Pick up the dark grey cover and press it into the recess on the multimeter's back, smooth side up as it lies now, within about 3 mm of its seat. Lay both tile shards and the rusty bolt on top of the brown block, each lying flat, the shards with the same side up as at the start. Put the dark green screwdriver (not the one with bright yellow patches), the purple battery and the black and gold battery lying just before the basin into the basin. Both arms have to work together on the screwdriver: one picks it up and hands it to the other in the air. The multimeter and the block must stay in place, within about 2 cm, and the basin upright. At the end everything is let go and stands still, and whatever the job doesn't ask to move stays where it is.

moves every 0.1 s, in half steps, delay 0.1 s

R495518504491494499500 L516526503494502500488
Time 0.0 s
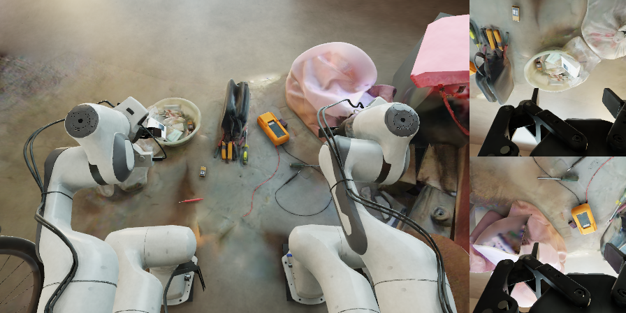C563 R583686368501589546400501500087e568641219 L424687367501589546400503498088e441641218

R492538507481490501500 L532552505489504500488
R489552511472486500500 L544572509485506501490
R489560515468482499500 L556582513483506500488
R492558518465480498500 L565584518485506499489
R493552520465480498500 L567582520484504497491
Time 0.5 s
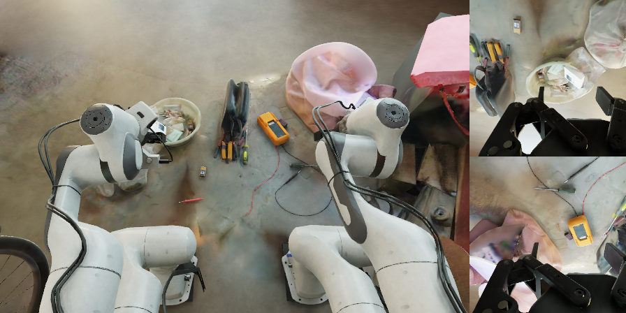C563 R581694368499593537400501494087e570636224 L428697367501592539400501501069e440637222

R495550521463480499500 L567582520484504497488
R496550523463480497500 L567584520484504497488
R496548523464482496500 L565582520484504497490
R496550523464480494500 L565584520484504497494
R496550523464480494500 L567584520484504497494
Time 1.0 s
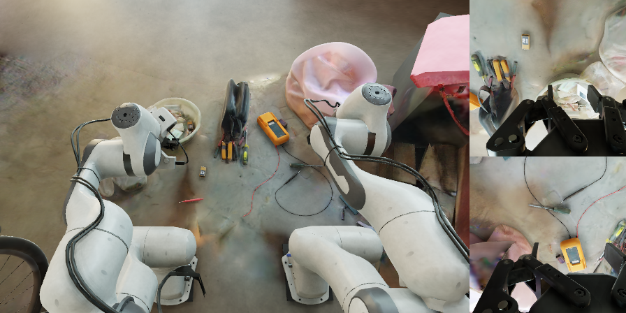C563 R578706370497598517401500483087e573624239 L438713368502596528400500505051e438628233

R498550522465480492500 L566584518485504499495
R503532520474486493500 L566584518485504499500
R506514517483490494500 L566586518485504499500
R511498511490494495500 L566584518485504499500
R511488507494496496500 L567584520483502500500
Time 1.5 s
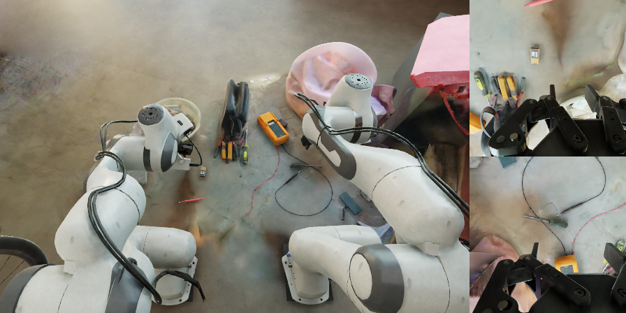C563 R576715372498600502403499476087e574617255 L447729370501598518400499509046e438620249

R510484503 L568582521483502500500
R509486501 L565576525483502500500
R507490502 L554556525487502499500
R504494500 L547548523489500498500
L544540522492500496500
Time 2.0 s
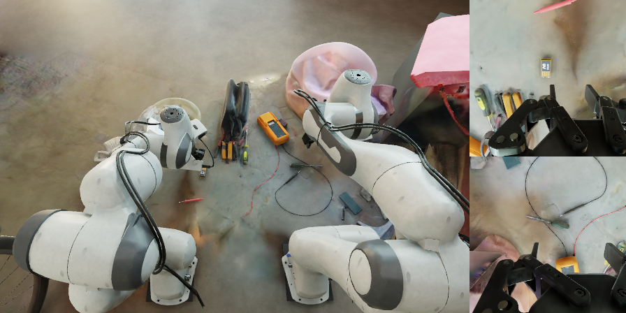C563 R577713373500600500403500474087e574617256 L455743371500600507401499513046e440614268

L541536519493500498500
L540530515
L537526514496498500500
L533520513
L530518512497498499500
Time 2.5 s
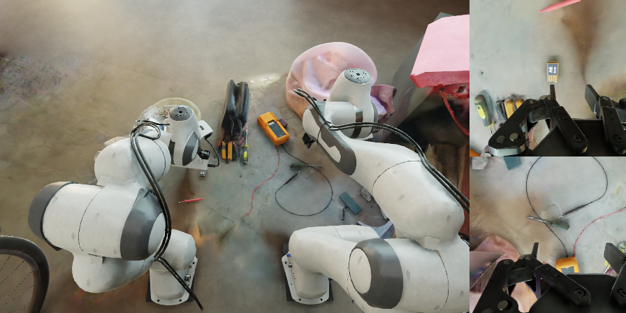C563 R577713373500600499403500474087e574617257 L459749372499600502401499514046e441613278

L528516513
L528514513497500499500
L528514511
L525508510
L522504509
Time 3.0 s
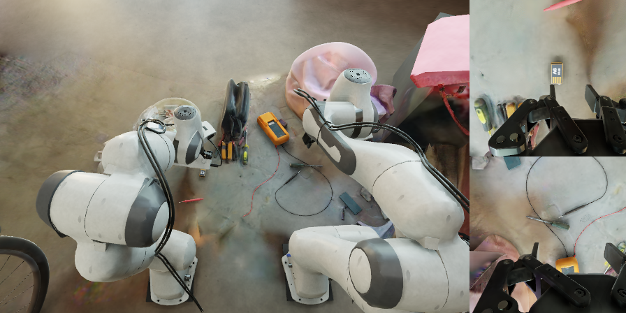C563 R577713373500600499403500474087e574617257 L461753373499600499401499515046e442613283

L520500507
L518498508
L518496508
L515496507
L510498505
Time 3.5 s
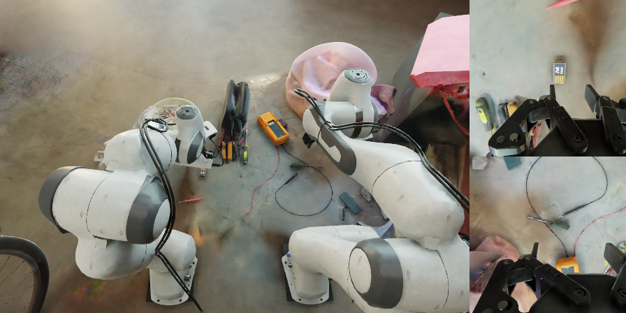C563 R577713373500600499403500474087e574617257 L463753374499600500401499515046e443614285

L505500502
hold
hold
hold
hold
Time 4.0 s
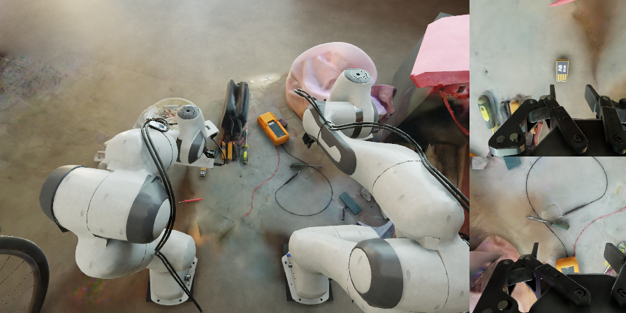C563 R577713373500600499403500474087e574617257 L464753374500600500401500514046e443614286

hold
R496522506501490502481 L499530498
R492546512501478502481 L499560498
R487564518501472502484 L500582496
R484586521500466500475 L499598492498502501500
R482600522500460500481 L499600492
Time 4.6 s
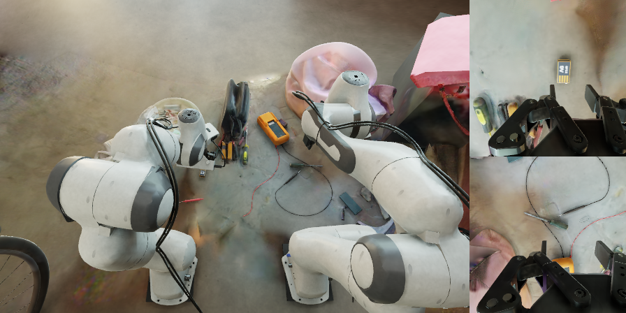C563 R576717374499600500406499465066e575616259 L464759375500600501401500514046e444614292

R487584518502466499484 L500578494
R487588518502466499484 L498562494
R488590519502462499491 L499550496501504502500
R489574517502468499494 L498532501
R489578517499468498500 L498526501
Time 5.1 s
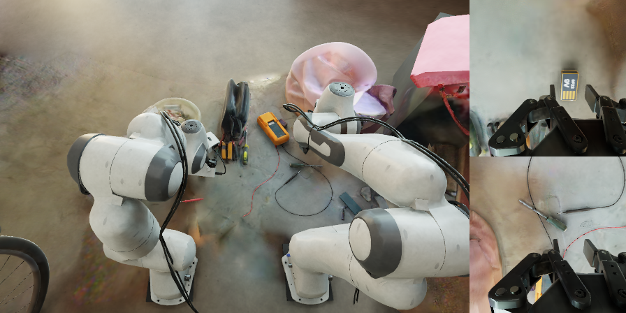C563 R573732378499600500417499445039e575614270 L465773374501600500401501514046e446618305

R489576517502468499500 L498520501
R491574516502468499500 L498516501
R495558510502478499500 L498510501
R495550508500482500500 L496506501
R495544508501484502500 L496504501
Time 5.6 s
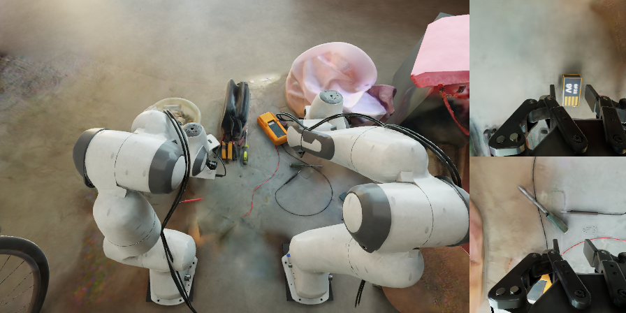C563 R571743380500600499428500430039e574613281 L465776374501600500401501514046e447619309

R495540508503484501500 L496504501
R495536508503486501500 L496504501
R494534507503488501500 L496504501
R494530507501490502500 L496504501
R493530505501492504500 L496502500
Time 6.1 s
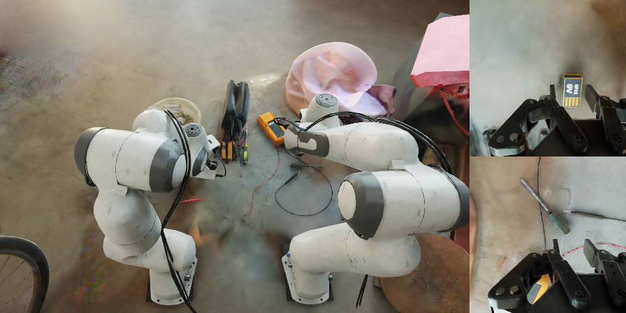C563 R570748382501600499435500424039e573614287 L465777374501600500401501514046e447620310

R494528507501492504500 L496502500
R494526507501494504500 L496502500
R493520505501460504500 L496502500
R493514505501428504500 L496502500
R493510505501402504500 L496500500
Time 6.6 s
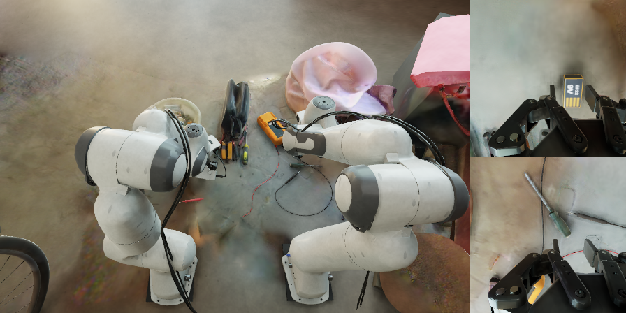C563 R570752382502600499447500415039e573614290 L465777374500600500401500515046e447620310

R495506504502392506500 L496500500
R495506504502422506500
R495506504502456506500
R495506504501482504500
R493506503501492504500
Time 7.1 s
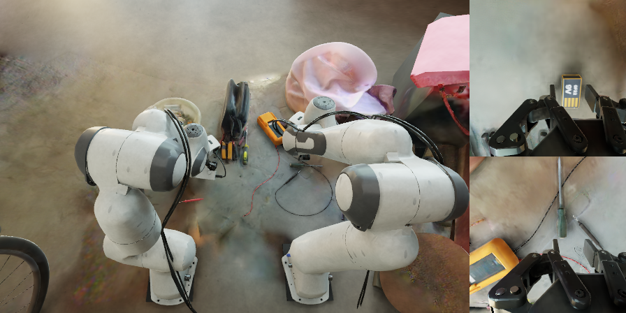C563 R570752382502600499495499400039e573614290 L464778374500600500401500515046e447620310

R493506503
R494506502
R496504501
hold
hold
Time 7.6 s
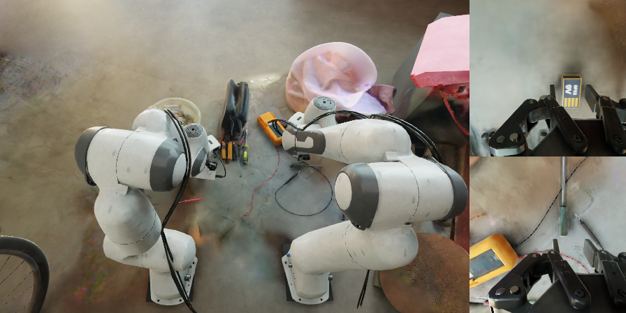C563 R569753383500600499498499400039e573614291 L464778374500600500401500515046e447620310

hold
hold
hold
L500500500500502500460
L500500500500502500460
L500500500500502500460
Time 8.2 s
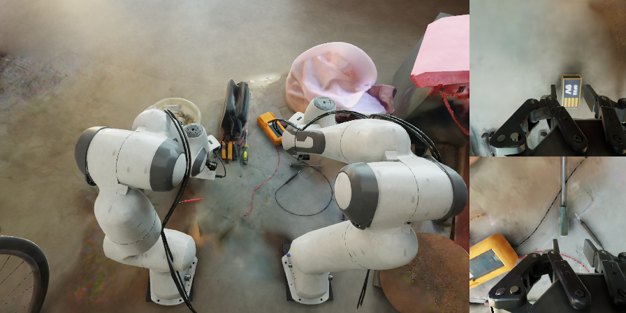C563 R569753383500600499498499400039e573614291 L464778374500600500401500515039e447620310

L500500500499500498467
L500500500499500498475
L500500500499500498475
L500500500499500498475
hold
hold
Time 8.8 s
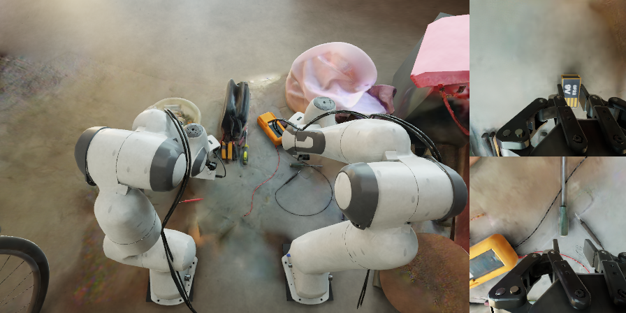C563 R569753383500600499498499400039e573614291 L464778374500600500401500516026e447620310

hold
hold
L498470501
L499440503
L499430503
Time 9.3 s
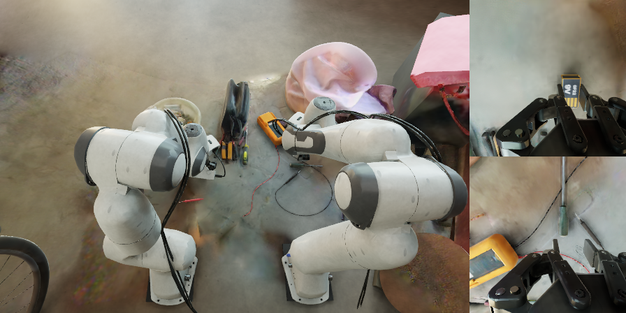C563 R569753383500600499498499400039e573614291 L464777374501600500401501516026e447620310

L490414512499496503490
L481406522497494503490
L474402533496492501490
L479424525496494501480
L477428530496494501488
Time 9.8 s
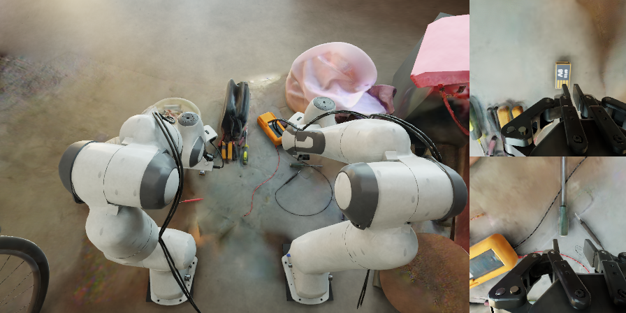C563 R569753383500600499498499400039e573614291 L462764379501600501401500513008e445616300

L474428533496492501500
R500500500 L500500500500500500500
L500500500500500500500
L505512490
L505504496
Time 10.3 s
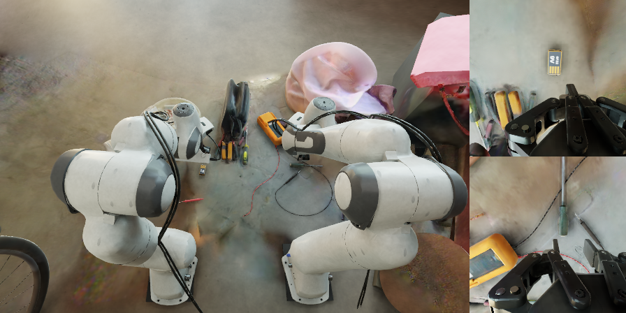C563 R569753383500600499498499400039e573614291 L460759382501600502401500511000e444615296

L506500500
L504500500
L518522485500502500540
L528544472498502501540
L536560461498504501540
